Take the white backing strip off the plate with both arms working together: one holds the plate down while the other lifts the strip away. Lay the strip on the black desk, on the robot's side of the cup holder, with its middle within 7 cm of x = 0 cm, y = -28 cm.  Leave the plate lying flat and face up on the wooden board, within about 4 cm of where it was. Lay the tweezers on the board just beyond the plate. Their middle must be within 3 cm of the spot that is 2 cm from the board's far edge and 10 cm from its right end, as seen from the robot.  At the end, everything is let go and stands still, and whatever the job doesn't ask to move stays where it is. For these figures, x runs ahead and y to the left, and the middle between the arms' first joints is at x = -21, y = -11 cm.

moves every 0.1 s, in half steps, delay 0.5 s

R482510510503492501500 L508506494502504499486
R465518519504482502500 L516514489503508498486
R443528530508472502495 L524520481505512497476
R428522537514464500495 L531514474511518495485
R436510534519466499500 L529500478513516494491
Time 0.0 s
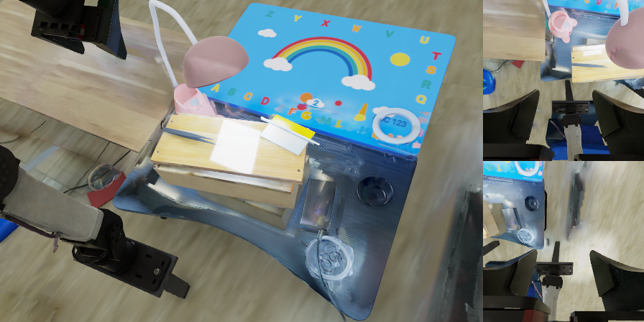C558 R572596305518590540592498462087 L424597363518590541593498463087

R437506539520464501500 L533502477514518493485
R435512543521462502500 L537510477513522491485
R433516541518464502500 L538514474512522492491
R429516542519462504495 L542514473515524490485
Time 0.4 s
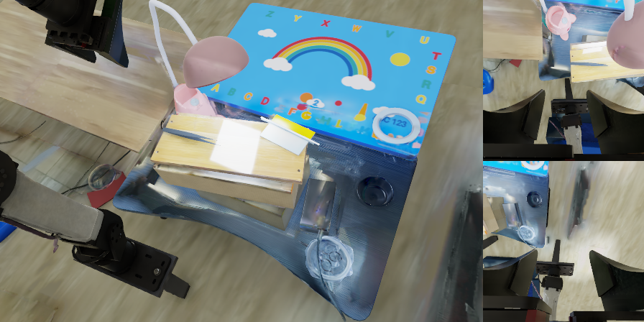C558 R567602308513591539595499469084 L425602361518591538592498461063

R429514544522460504495 L546512475516526489485
R433510541522462504500 L543512475515526490490
R430512543522460504500 L545512477515526490485
R425512547522460504500 L547514477515526487486
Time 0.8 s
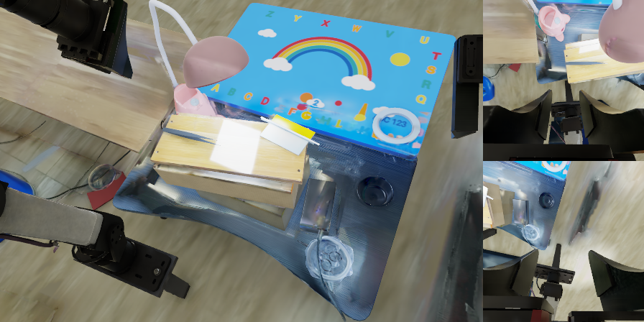C558 R557607313505589545599501486083 L429605357522589539589498455044

R430510543521462505500 L545514477514524488491
R429510544521460505495 L545512477514524488485
R428514547521460505495 L547512477515526487485
R429516544518460505500 L545512477514524488494
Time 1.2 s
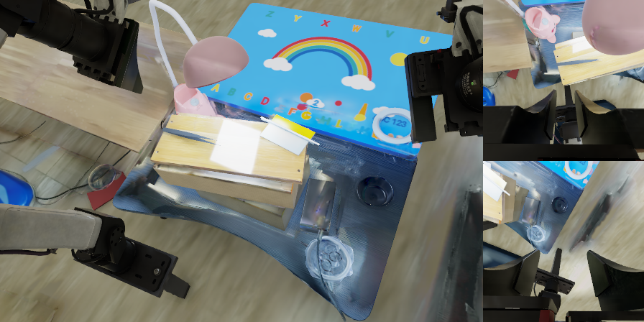C558 R547613318495587548600504504078 L434610353528587540584498446027

R424524545516458506500 L545514474514524488500
R425528549516458506500 L546512475515526487500
R429530544515460507500 L543512478514524488500
R425530547515460507500 L545512477514522488500
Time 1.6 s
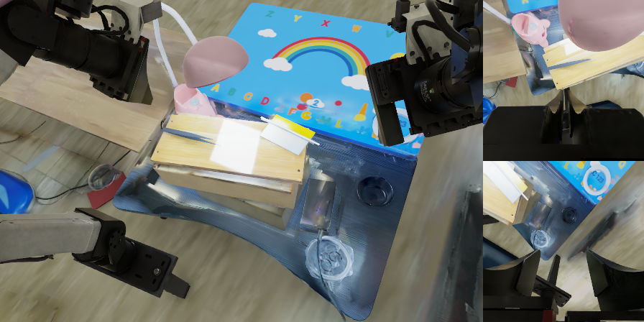C558 R537617324485584552597504522075 L439615349534585539578498437003

R422528549516458509500 L549514476513524486500
R424526545515460507500 L545514477513522486500
R421528544515460507500 L540512480513518486500
R421530544515460507500 L541510482513516486500
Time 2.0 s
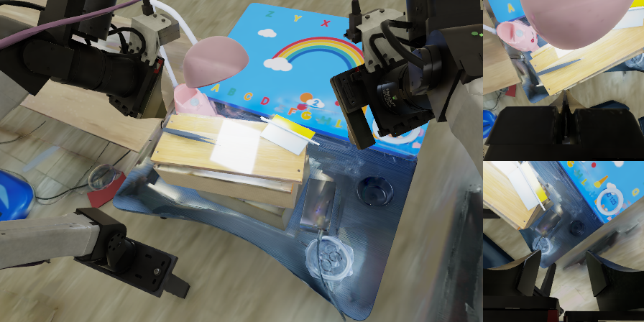C558 R526621329474581552592504540074 L445620344540583538571498429000

R415532546515458507500 L541510482511514488500
R419534544513462508500 L536508485509510489500
R425528539512468506500 L529504490509504489500
R436518537513474508500 L524500493508502490500
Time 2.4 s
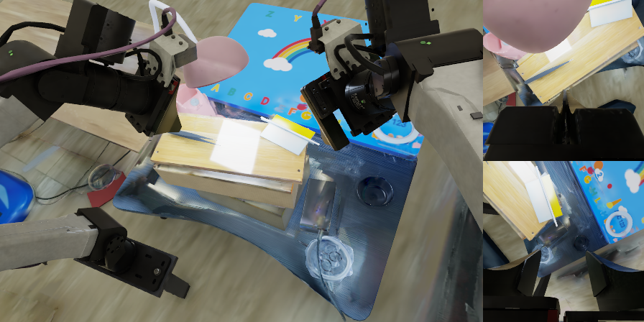C558 R517626334464579550584504554074 L450625340545581536563499422000

R445508533513478508500 L519498496509500492500
R454500529512482506500 L514494500507498493500
R459498526509486506500 L512496499507498493500
R463496523509488506500 L510494500507496493500
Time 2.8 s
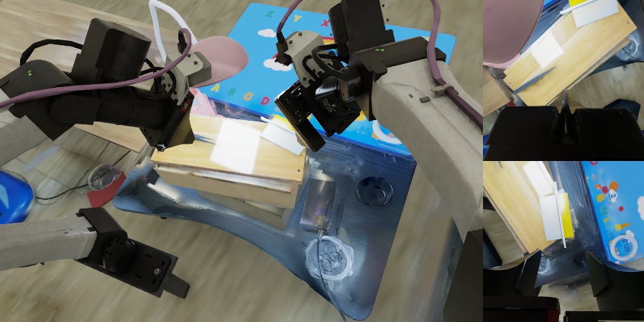C558 R505634340454577545572503569074 L455630336551579533554499416000

R465492524509490506500 L510494500505496494500
R467488525509490506500 L508494502505496494500
R468488524509492506500 L508494502505496494500
R468490524509492506500 L507496500505498494500
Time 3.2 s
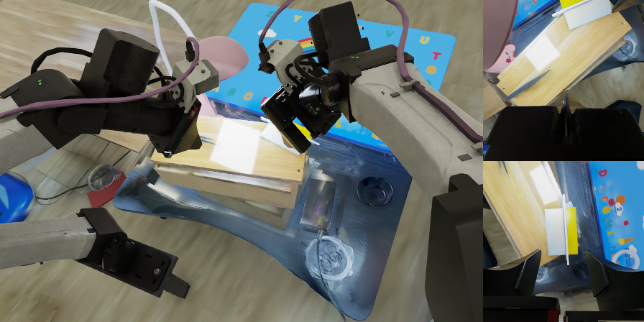C558 R499638343450575543567502574074 L458632335553578532553499415000

R471490522507492507500 L509496499505498494500
R475488520506494505500 L507492500505498494500
R480486516506494505500 L506490501505498494500
R481482515506494505500 L504488502505496494500
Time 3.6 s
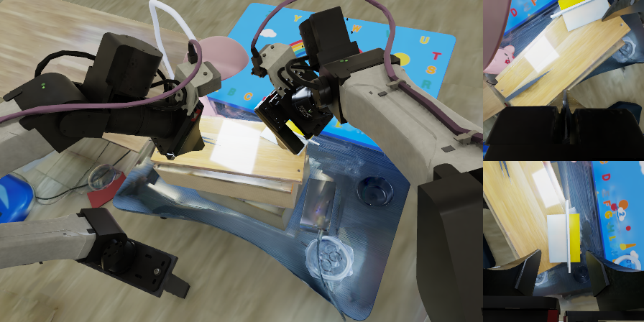C558 R496640344449575542565501576074 L458633334554578533553500415000

R481482515506496505500 L502488503505496494500
R483482514506496505500 L502488503504496495500
R484486511505496507500 L504490502505498497500
R489492505503496505500 L503490501505498497500
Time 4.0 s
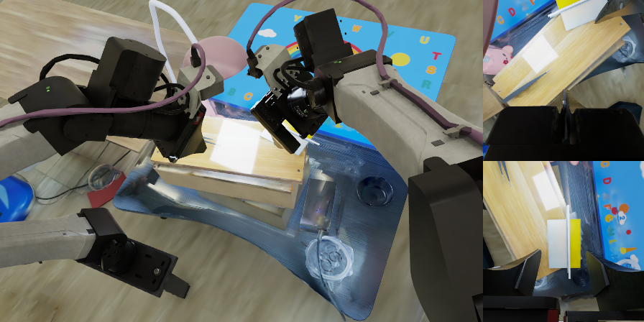C558 R495641345449575542564501577074 L459634334554578533552500415000

R494498502 L503492501
L499496503
hold
hold
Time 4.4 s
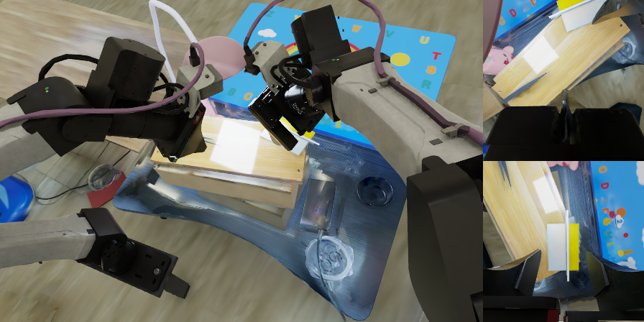C558 R494640347448574543564500577074 L459633334554577533553500415000

hold
hold
R502516499
R503530498
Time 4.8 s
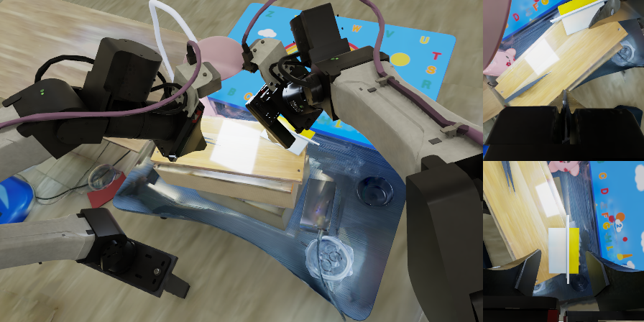C558 R492639347446572543562500578074 L460632334555575536553501415000

R505542497
R506554491
R507548493
R505538494
R507526495
R505522494
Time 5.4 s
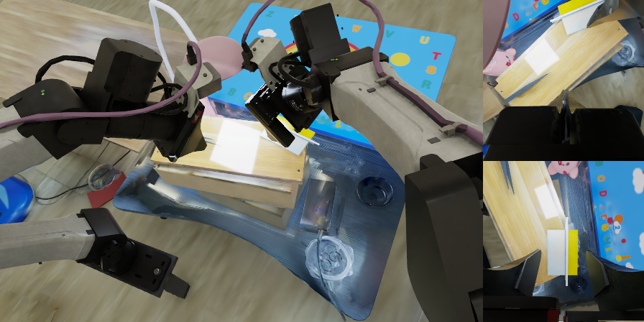C558 R492639348445571544562499578074 L460632334555575536554501416000

R507520493
R508520490
R508520490493500497500
R508520490493500497500
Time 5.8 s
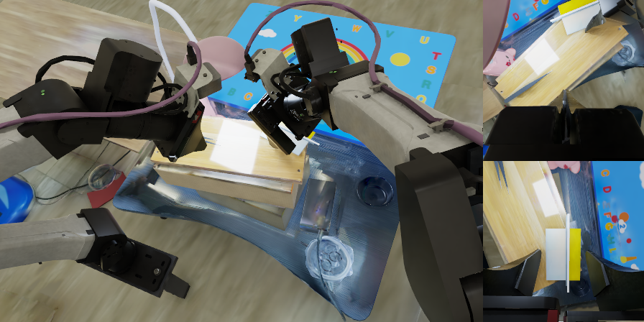C558 R492645348445571544562500578074 L460632334555575536554501416000

R508520490493500497500
R506516488
R505512489496500498493
R505510489496498498493
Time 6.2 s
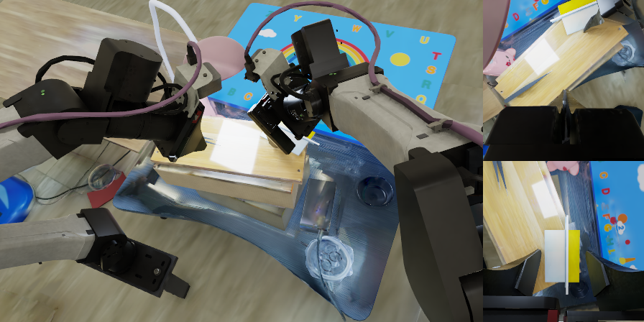C558 R492645349445570545562499578074 L460632334555575536554501416000

R506510491496500498488
R507510493498502497492
R508508494498502494486
R509508496498502494490
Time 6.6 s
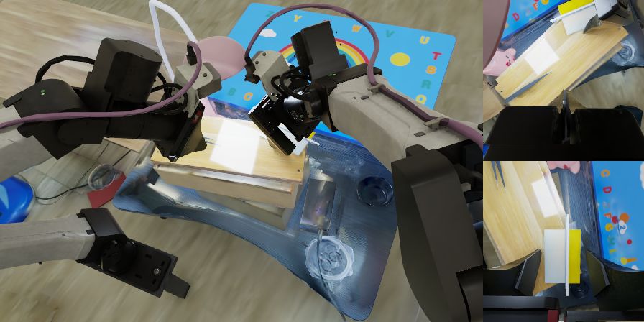C558 R492646348445571544562500579072 L460632334555575536554501416000

R512506496498504494491
R512506496498504494492
R511492498498502494492
R511478498498502494490
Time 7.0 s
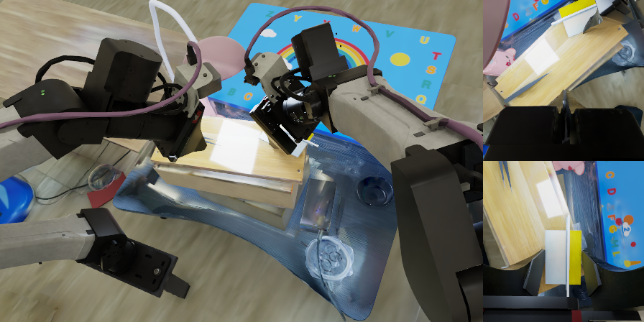C558 R491646347442570542560502580060 L460632334555575536554501416000

R509474496498502494490
R508468497
R504470485
R501470473
R498474465
R492476457
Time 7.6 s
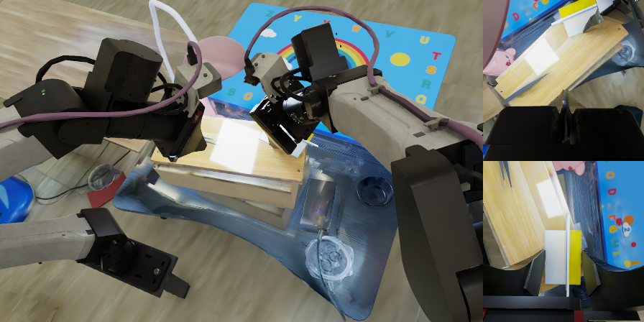C558 R491646347442570542560502580059 L460632334555576536554501416000

R489482466
R487486477
R488490489500502507490
R488492494500502507490
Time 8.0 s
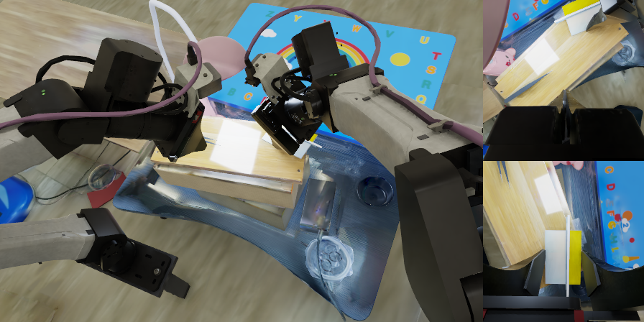C558 R492646346446573542561500579059 L460632334555576536554501416000

R488494494500502507490
R488496494497500507490
R488496494497500507490
R488496494496500505490
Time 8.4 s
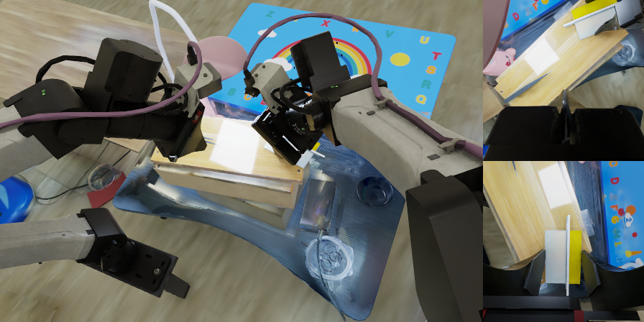C558 R493646342447573542561498579059 L460632334555576536554501416000

R488496494496502505520
R488496494496502505520
R487496492496500505515
R486498490495500506500
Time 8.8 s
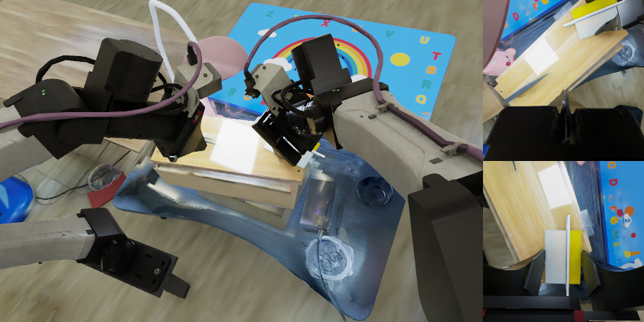C558 R493646341447573543561498579059 L460632334555576536554501416000

R486498490495500506500
R488498489495500506500
R489486491496498505500
R491474494
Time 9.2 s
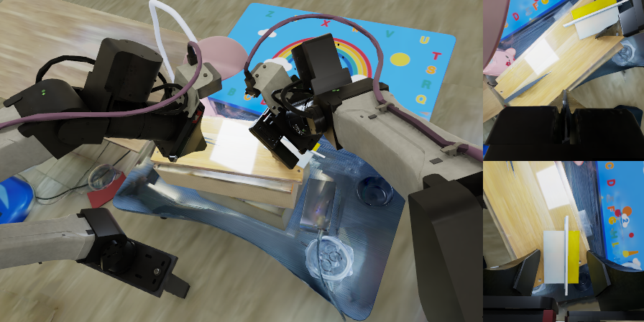C558 R493646342447572545562496579076 L460632334555576536554501416000

R495462496
R496446501
R495436503
R496430508506498505500
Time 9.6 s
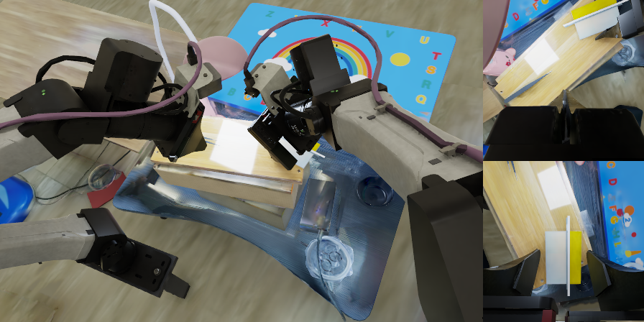C558 R492646341447573544563498578077 L460632334555576536554501416000

R494430516512500506500
R493434522515500507500
R493436525516500509500
R492436527517500508500
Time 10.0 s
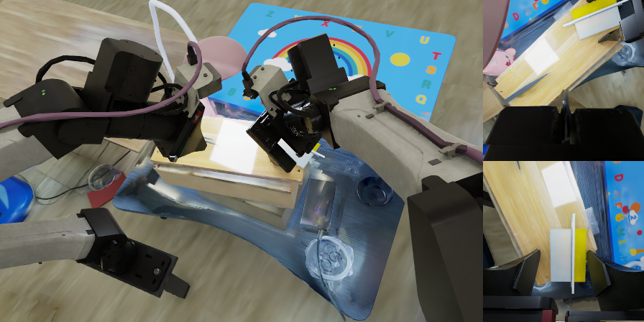C558 R492646340447574541562501578077 L460632334555576536554501416000

R493434529518500509500
R493434529518500509500
R494442526517498508500
R495460518512498506500
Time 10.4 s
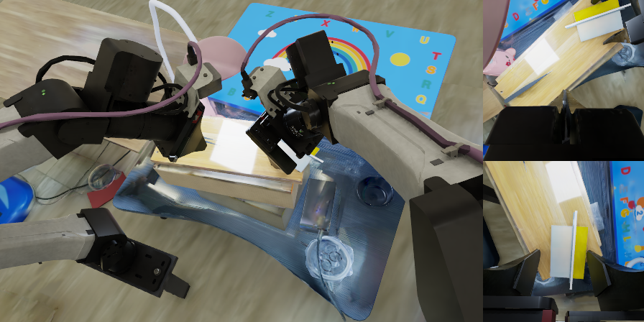C558 R492645337448577537562504578077 L460632334555576536554501416000

R500486510505500504500
R501502504
R502506503
R502506503
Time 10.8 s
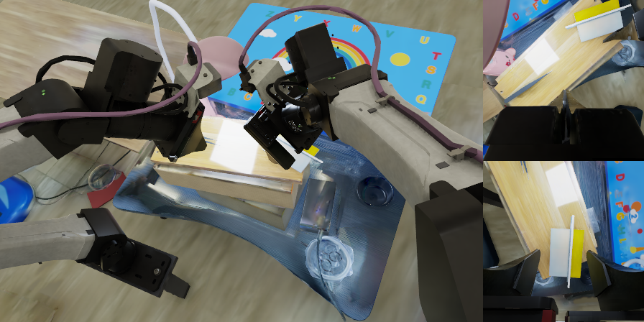C558 R492640339447575540562502579077 L460632334555576536554501416000

R502506503
R502506503
R502506503
R502506503
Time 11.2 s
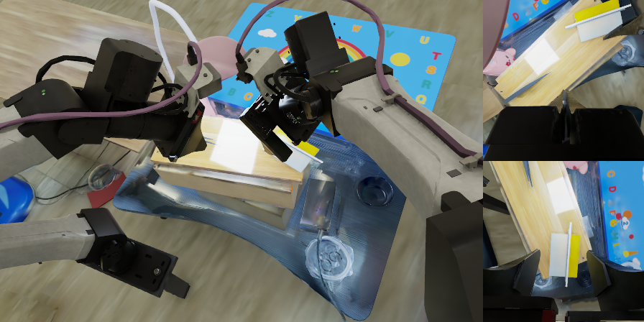C558 R491636340445572542561501579077 L460632334555576536554501416000

R502506503
R501506502
R501506502
R500506500
R501506497
R501508497
R501508497
R502504499
R500502500
hold
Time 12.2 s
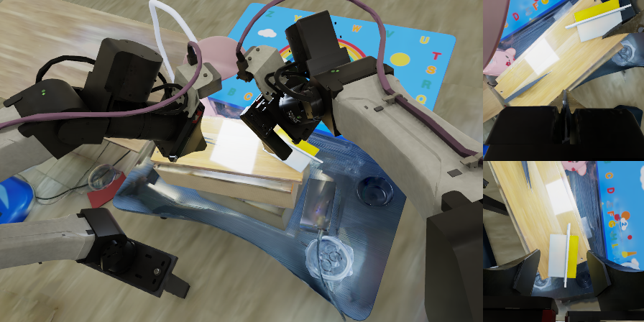C558 R491636341445571543561500579077 L460632334555576536554501416000

R513502491502500503486
R526502482507502507486
R545500467513504515477 L525500497
R553478464523504523485 L551502494
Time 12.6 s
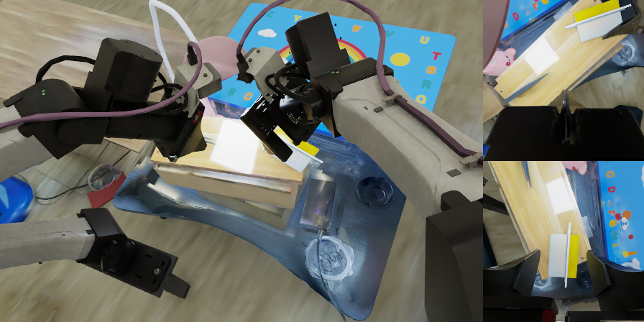C558 R491637340445572543561500579077 L460632334555576536554501416000

R542460473531502524476 L576500501
R532456483533498523484 L591488515504494495500
R521462488528496520491 L595474529508490490500
R515470490523494516485 L594470537510490486500
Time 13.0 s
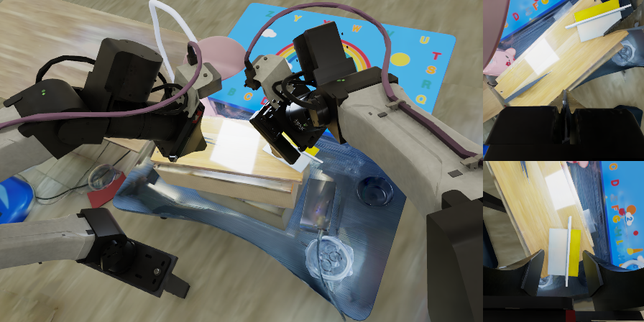C558 R494641338445572542563503578061 L460632334555576535553501415000

R510472493521494512485 L582476538508492487500
R505472494518494509491 L569480537506492488500
R504474495517494508500 L562478533508494490500
R502474496515494504500 L553476527508496490500
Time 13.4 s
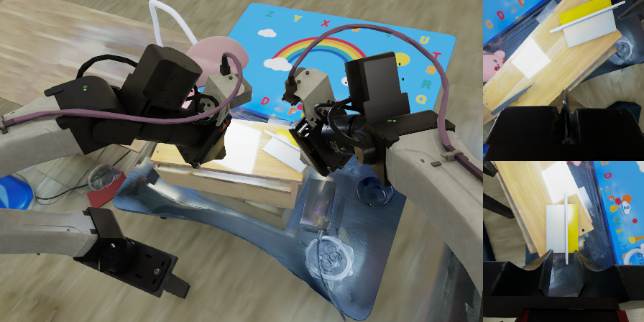C558 R504640331441563551567504574034 L469637332552580530550501414000

R499478498514494503500 L544480521506496491500
R497480499513494501500 L536486517506496491500
R497482499510494500500 L532490515504496492500
R498480501510496500500 L531490513504496492500
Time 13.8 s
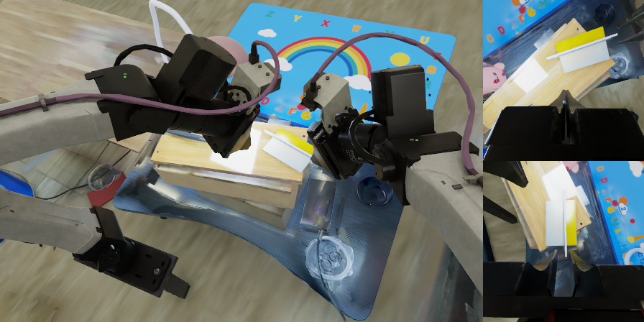C558 R507640329437556554568505574019 L479638336552579532552501415000

R498480501511496498500 L531492513505496494500
R498482501509496499500 L530492511505498494500
R498490501506496498500 L530490511505498494500
L524486510505496494500
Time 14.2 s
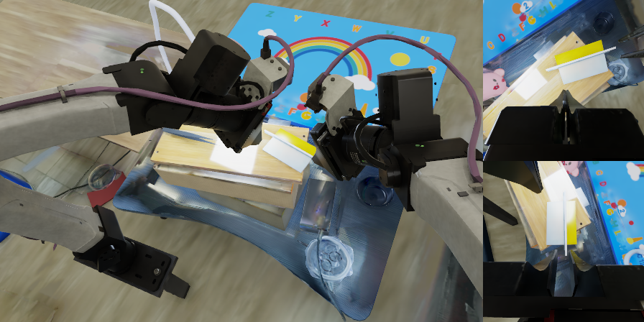C558 R507639329436554555567504574019 L483639338553578533552501415000

L521484510505496494500
L517482508505496494500
L516482509505496494500
L515482507504498495500
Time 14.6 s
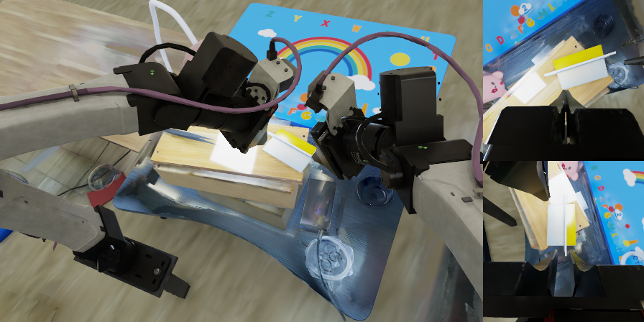C558 R507637329435552556566502575019 L486641339553578533552501415000

L515484507504498495500
L513484505504498495500
L511488505
L505494504
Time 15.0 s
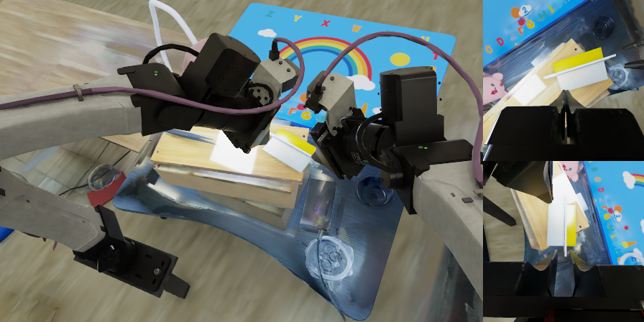C558 R507637329435552556565501576019 L487641339553578534552501415000

L502498503
hold
hold
hold
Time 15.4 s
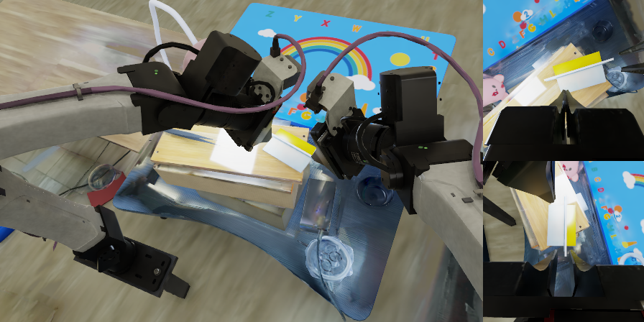C558 R507637329435552556565501576019 L488639340554576535553501415000

hold
R502510503 L501510502
R505522504 L503522501
R505534504 L503536501
R507546503 L499548498
R506552498 L491554494
R506550498 L490550492
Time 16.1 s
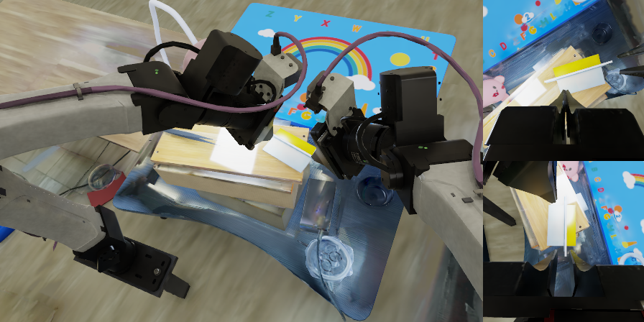C558 R507637329435552556565501576019 L489639340555576536553501415000

R504538499 L491538494
R504532499 L492534496
R503528498 L491532494
R504526495 L487532492
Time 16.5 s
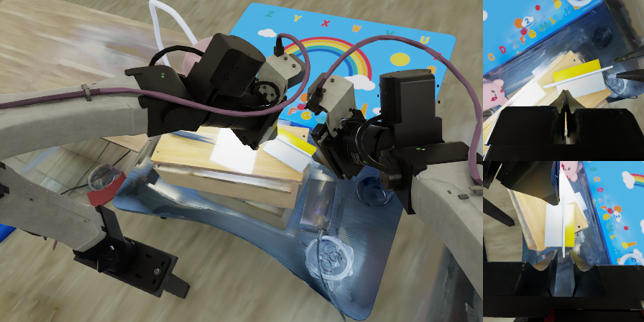C558 R507639330435551556565500576019 L490641341556574537553501415000

R503524493 L486528490496500505500
R503524493 L486526490496500505500
R503522493496500501481 L484526491496500505500
R504524492496500501481 L484526491496500505500
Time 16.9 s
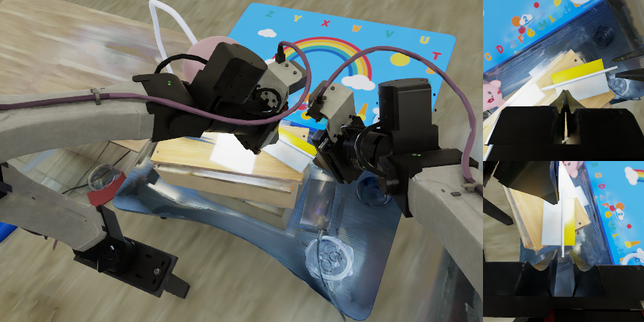C558 R507643330435551556565500576019 L491644341556574537554501416000

R503524491496500501492 L487522492496500505500
R504520492 L494510495
R503518493 L494510495
R503514493 L492508496
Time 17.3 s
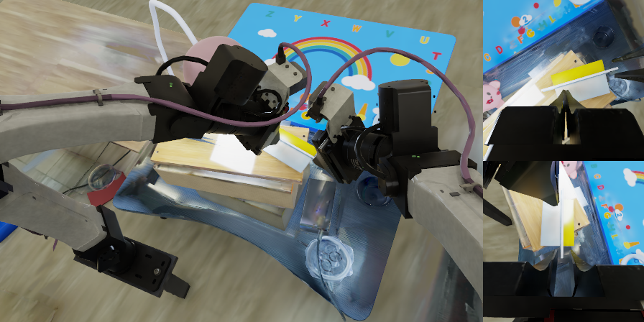C558 R507643330435551557565499576019 L491645342557574537554501416000

R502500496 L492508496
R502486499 L492508496
R502476499 L492508496
R500468500 L492508496
